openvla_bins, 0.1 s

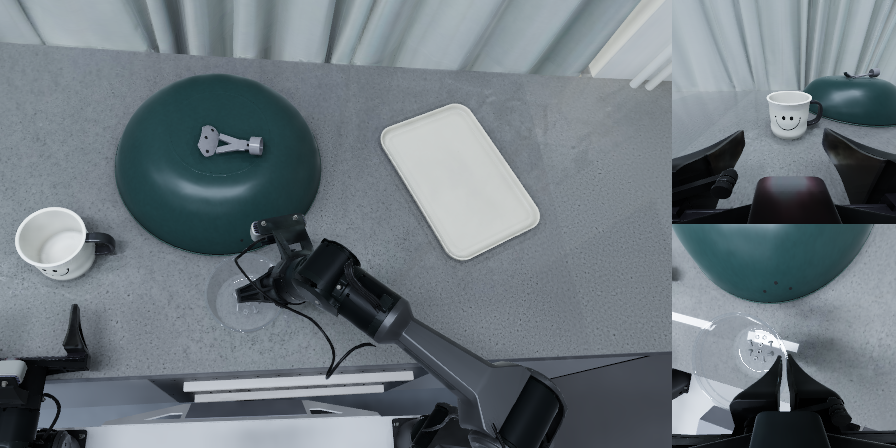R -83 92 791, -33 16 93, 91 -19 36, 5. L -426 128 729, -9 -87 49, 98 0 19, 100. Camera 847, 16 -40 -90

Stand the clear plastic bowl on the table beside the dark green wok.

137 123 132 127 127 127 0 128 128 128 128 128 128 255
